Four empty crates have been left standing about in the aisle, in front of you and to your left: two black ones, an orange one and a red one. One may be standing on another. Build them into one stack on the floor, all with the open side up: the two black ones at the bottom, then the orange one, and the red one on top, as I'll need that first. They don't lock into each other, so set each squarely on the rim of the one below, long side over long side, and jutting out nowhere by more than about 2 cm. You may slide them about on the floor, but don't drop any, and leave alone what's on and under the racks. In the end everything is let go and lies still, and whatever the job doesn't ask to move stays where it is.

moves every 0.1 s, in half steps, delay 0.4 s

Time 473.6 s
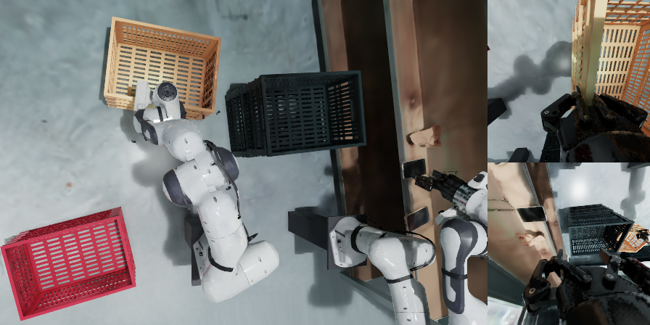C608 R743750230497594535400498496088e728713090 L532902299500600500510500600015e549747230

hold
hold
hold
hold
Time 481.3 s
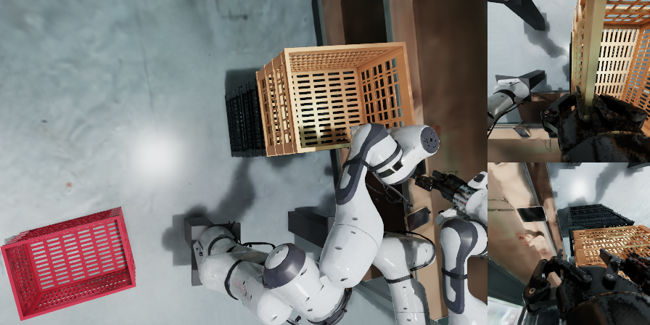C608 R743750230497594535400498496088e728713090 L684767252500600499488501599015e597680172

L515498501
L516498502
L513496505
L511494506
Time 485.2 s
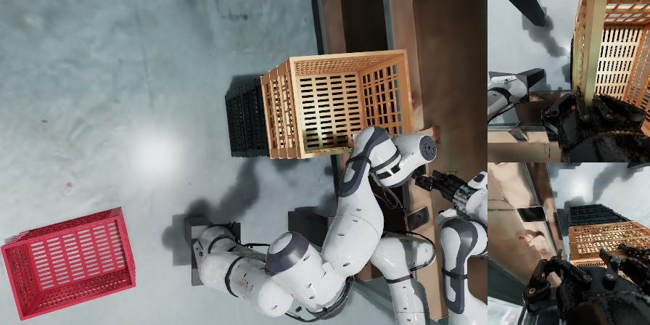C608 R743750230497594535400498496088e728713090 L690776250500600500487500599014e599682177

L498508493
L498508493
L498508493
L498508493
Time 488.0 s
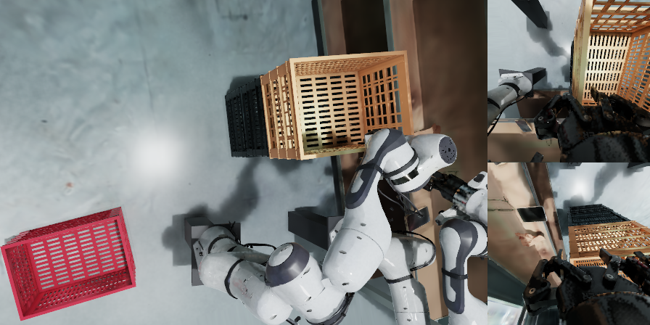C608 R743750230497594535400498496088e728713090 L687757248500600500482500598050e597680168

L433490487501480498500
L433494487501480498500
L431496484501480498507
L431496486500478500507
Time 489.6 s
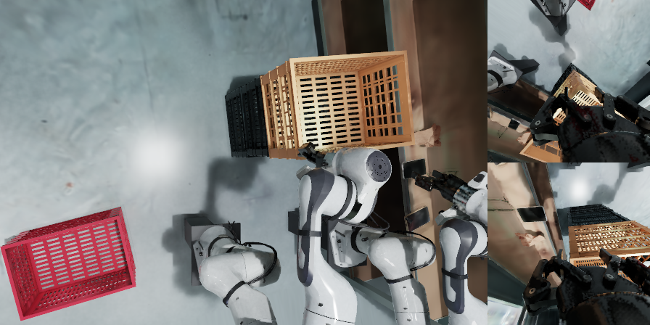C608 R743750230497594535400498496088e728713090 L630752239501600501428500569068e590684125

L435526492502480501505
L436526494502482501500
L437530492502482501500
L436532494503480499500
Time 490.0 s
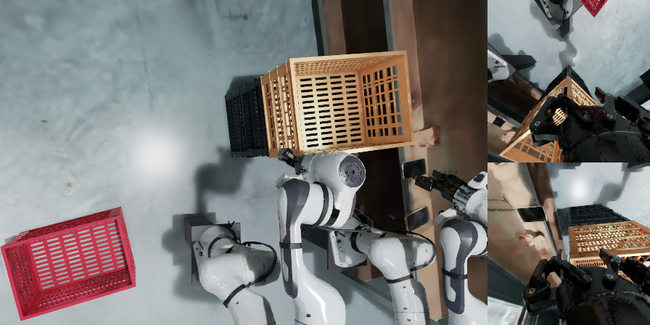C608 R743750230497594535400498496088e728713090 L616757237502600501418501557076e591687119

L439534493503480499504
L439534493502482501500
L439536493502482501500
L441538494502482501500
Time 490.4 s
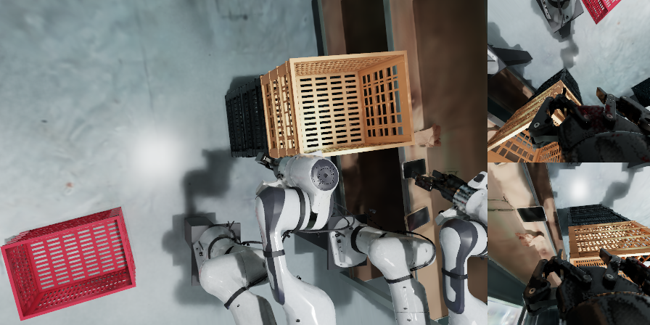C608 R743750230497594535400498496088e728713090 L602763236502600502410500544075e592690115

L441540492502482501500
L443540494502482501500
L443540494503482499500
L443540493502482501500
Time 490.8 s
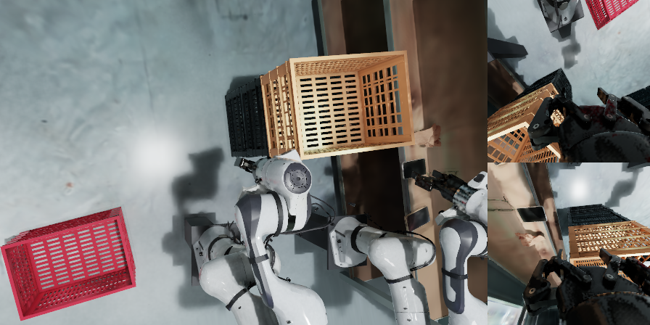C608 R743750230497594535400498496088e728713090 L590770234501600503405500532079e594691113

L443542493502482501500
L445544493502482501500
L443544494502482501500
L443544493502482501500
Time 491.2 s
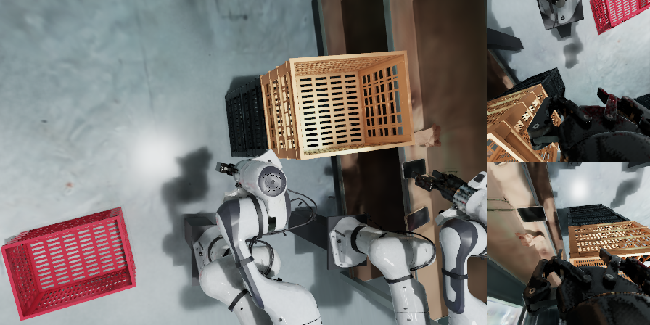C608 R743750230497594535400498496088e728713090 L578778233501600503402501518079e597691114

L445542493502482501500
L444544491502482501500
L444544491502482501500
L442544490502480501500
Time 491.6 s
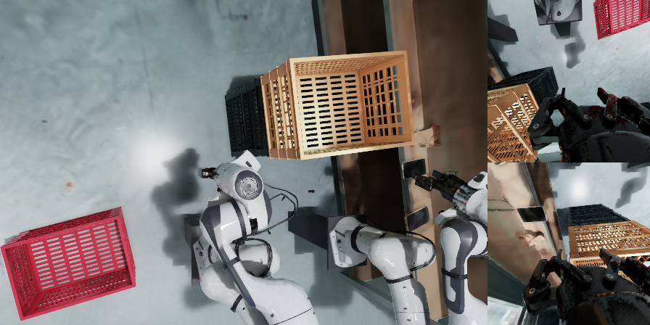C608 R743750230497594535400498496088e728713090 L566787231500600504400500504079e599690117

L443542488502480501500
L443542488500480500500
L443540486500480500500
L441540486501480503500
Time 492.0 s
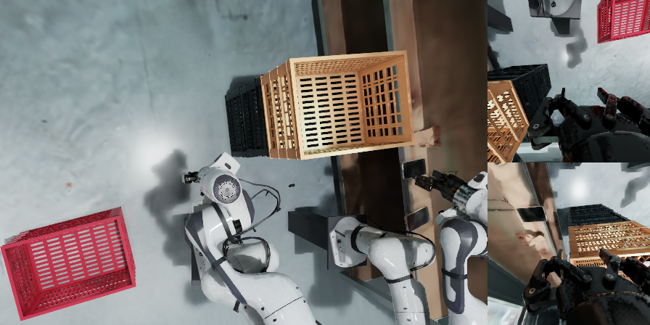C608 R743750230497594535400498496088e728713090 L555796229500600505401501490079e599687123

L442540484501480503500
L443540482502478501500
L440538483502478501500
L440536483501480503500
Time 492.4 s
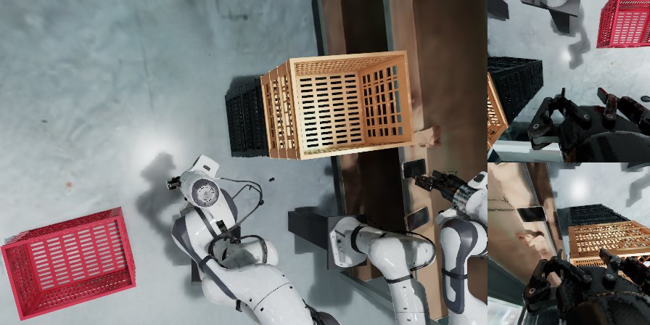C608 R743750230497594535400498496088e728713090 L543804226499600505403501475079e597683133

L443536482499478502500
L443538480500478500500
L442538479502480501500
L444538478501480503500
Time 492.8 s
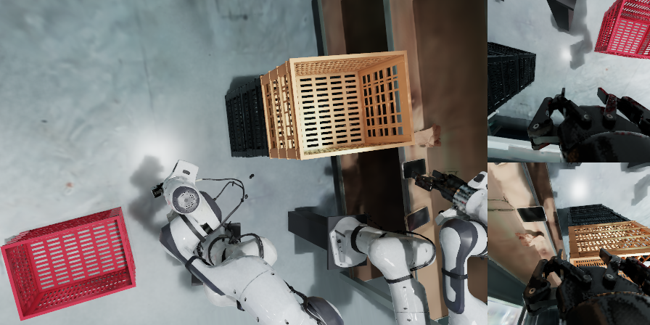C608 R743750230497594535400498496088e728713090 L531812222498600506409500459079e592679143

L445536476501478503500
L445536476500478500500
L443538475500480500500
L445538476501480503500
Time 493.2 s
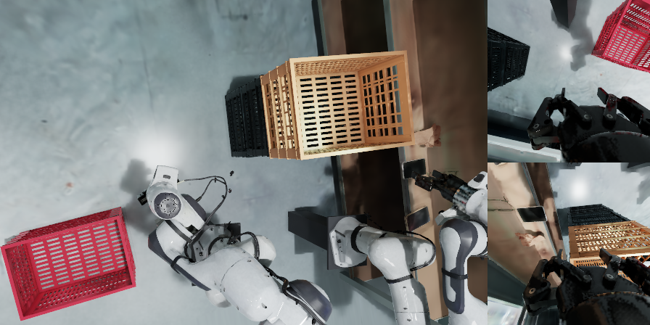C608 R743750230497594535400498496088e728713090 L520820217497600506416500445079e583678153

L447538477501480503500
L447538475502480501500
L445538476502480501500
L447540475502480501500
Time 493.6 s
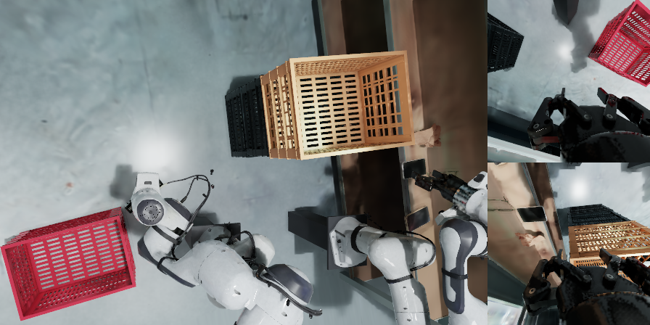C608 R743750230497594535400498496088e728713090 L508828212495600505426500432079e572678162

L450540474500480500500
L448540473499482502500
L446538472501482503500
L449540471502482501500
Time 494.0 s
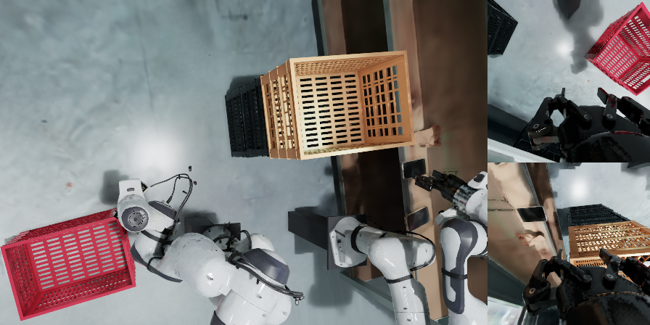C608 R743750230497594535400498496088e728713090 L498837206494600505438500422079e561682170

L450540474502482501500
L449540476500482500500
L452542474499482502500
L450542474501482503500
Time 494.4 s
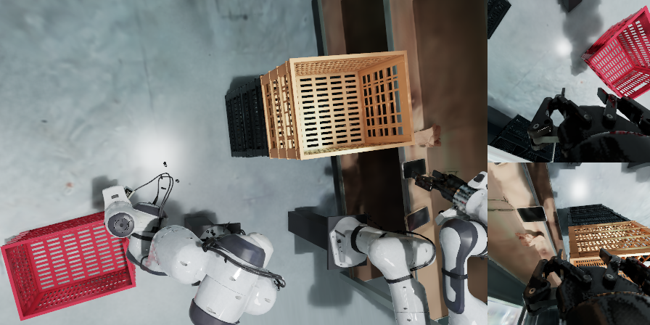C608 R743750230497594535400498496088e728713090 L487845200493600504450500414079e550687177

L450542474501482503500
L451544472502482501500
L450542474502482501500
L452542474502482501500
